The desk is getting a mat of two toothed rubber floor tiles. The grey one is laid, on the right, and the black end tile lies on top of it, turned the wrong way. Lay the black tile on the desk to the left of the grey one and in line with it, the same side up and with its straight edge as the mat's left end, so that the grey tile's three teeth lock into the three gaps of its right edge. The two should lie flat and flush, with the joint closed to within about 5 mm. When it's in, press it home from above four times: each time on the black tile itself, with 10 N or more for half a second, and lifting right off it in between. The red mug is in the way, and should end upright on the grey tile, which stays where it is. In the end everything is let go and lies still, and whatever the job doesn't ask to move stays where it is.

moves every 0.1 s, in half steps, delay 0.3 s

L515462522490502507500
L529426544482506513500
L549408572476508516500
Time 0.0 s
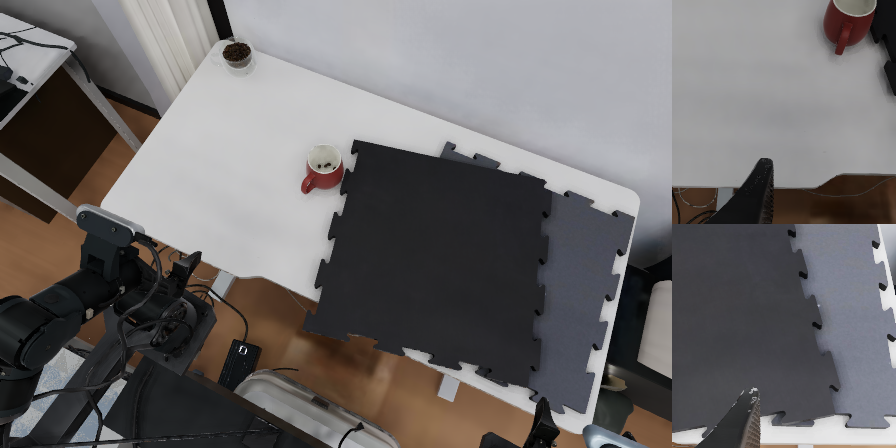C569 R583654239531565569592498461100 L440653302535568564590494457100

L563410590476508516500
L563438592480506514500
L558460585484506512500
L555474578487506510500
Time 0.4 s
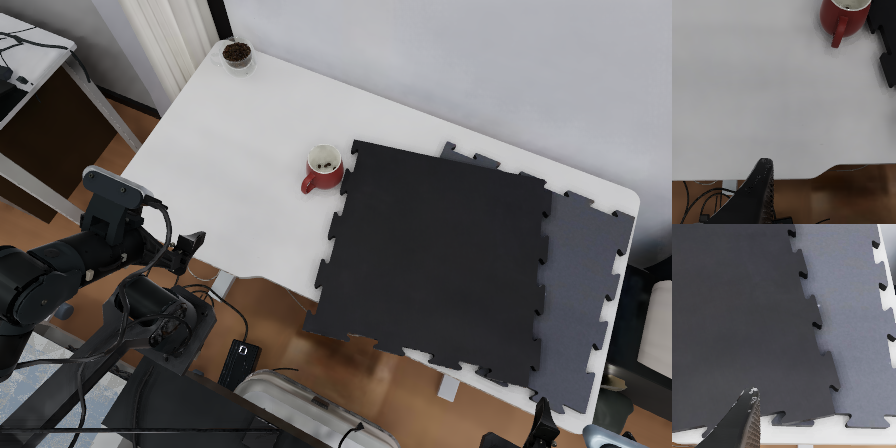C569 R583654239531565569592498461100 L446641310531579553589496455100

L541482554491504504500
L542490555491504504500
L547496562489504505500
L557498573487506506500
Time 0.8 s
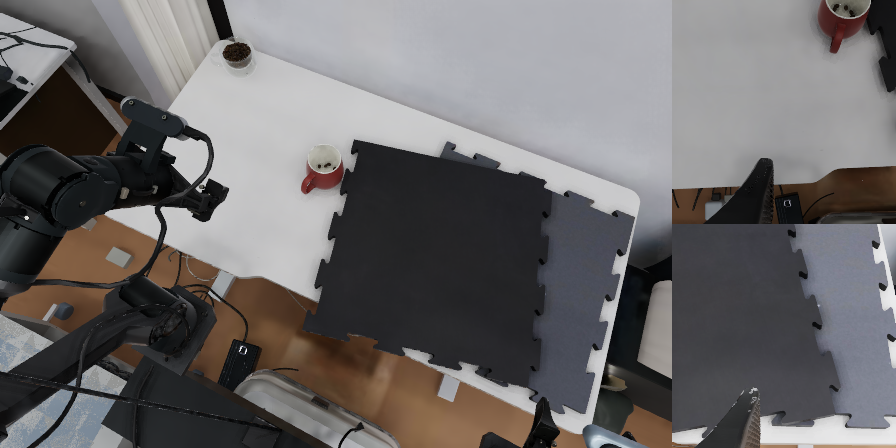C569 R583654239531565569592498461100 L454636322526585545588498453100

L544498555491504504500
L544506555493504503500
L546516560491504504500
L555518569489504505500
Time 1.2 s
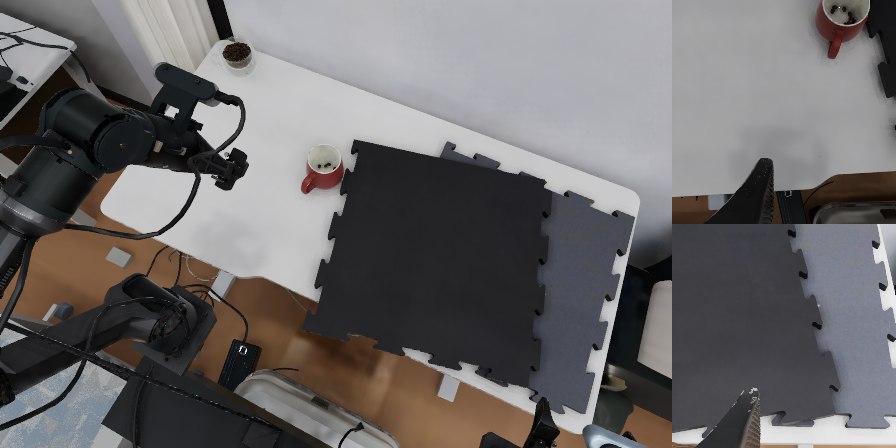C569 R583654239531565569592498461100 L461636332522590539588499452100

L545514552493504503500
L544522550493504503500
L547526553491504504500
L554534563489506505500
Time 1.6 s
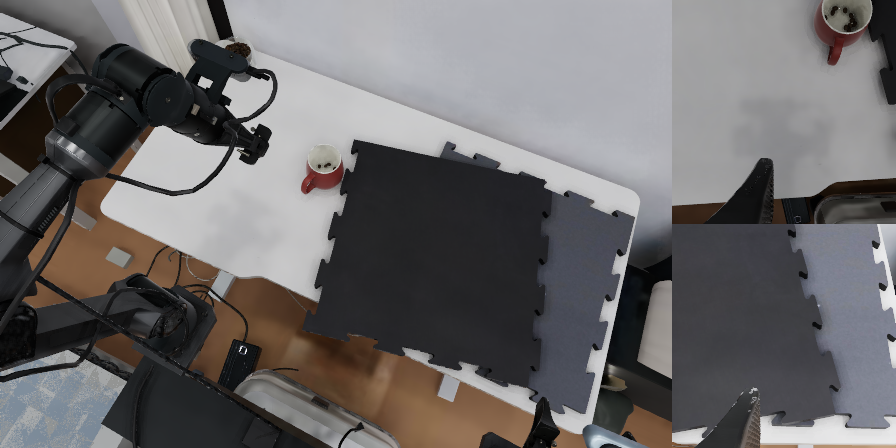C569 R583654239531565569592498461100 L466639340519592534587499451100

L545526547493504503500
L543532544493504503500
L545540547493504503500
L551550556491506504500
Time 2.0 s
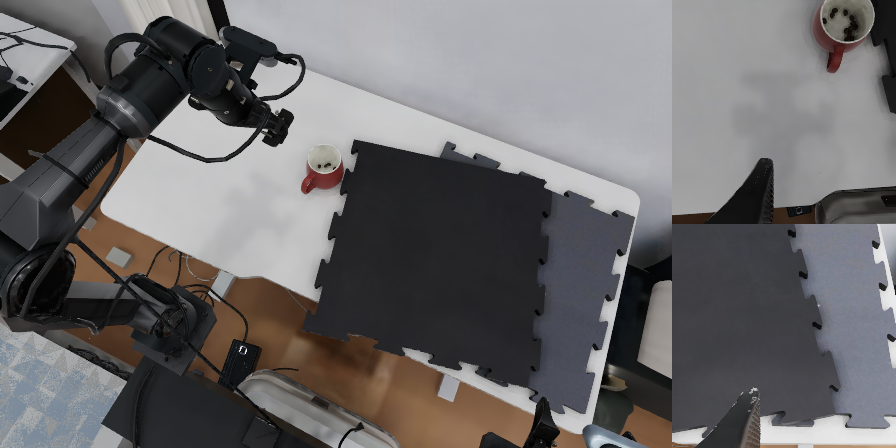C569 R583654239531565569592498461100 L474644350516595527586500450100

L540538543492504502500
L539540539492504502500
L541546540492504502500
L546560547491504504500
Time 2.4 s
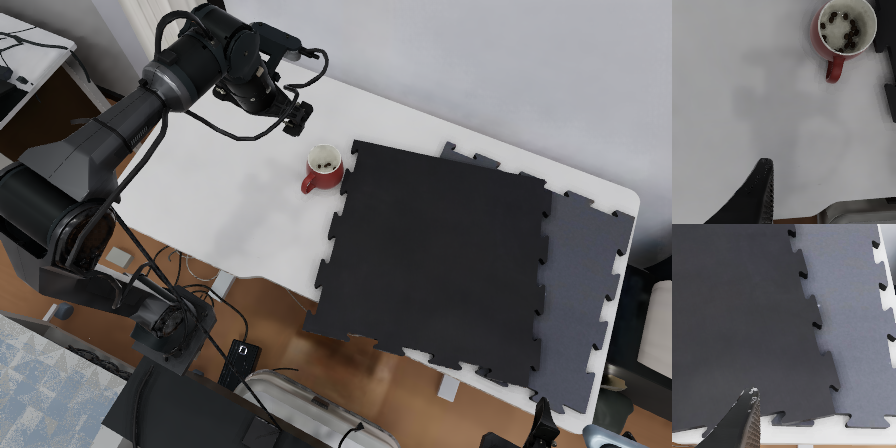C569 R583654239531565569592498461100 L479651356513596523586500449100

L537546536495504503500
L535550532495504503500
L536556534493504503500
L540566538491504504500
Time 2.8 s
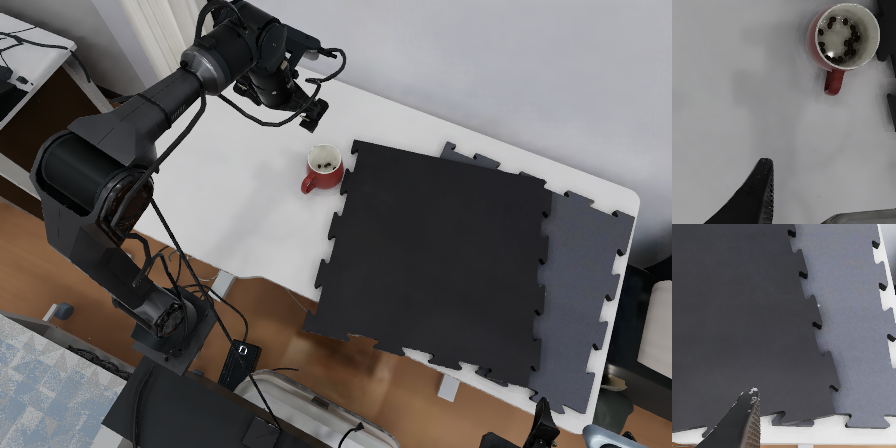C569 R583654239531565569592498461100 L485660364510598517585500447100

L533552528495504503500
L532554525494504501500
L533560527494504501500
L536574529493504503500
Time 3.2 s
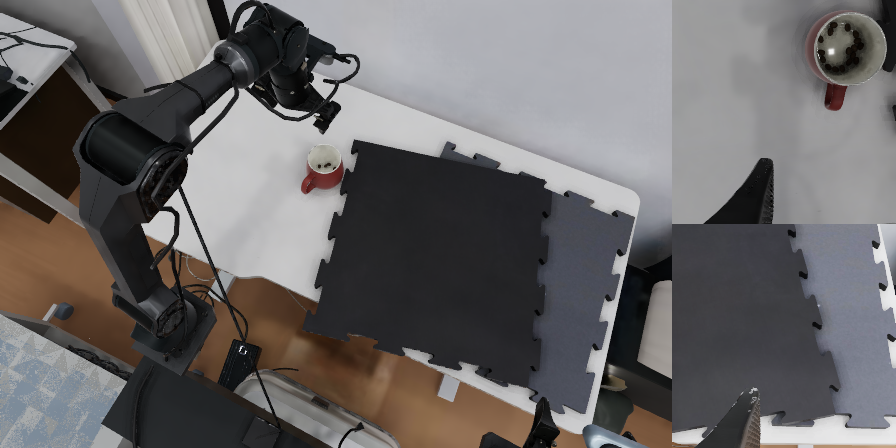C569 R583654239531565569592498461100 L488668368508599513585500447100

L527558520493504503500
L528560518493504503500
L528564518494504501500
L528574518493504503500
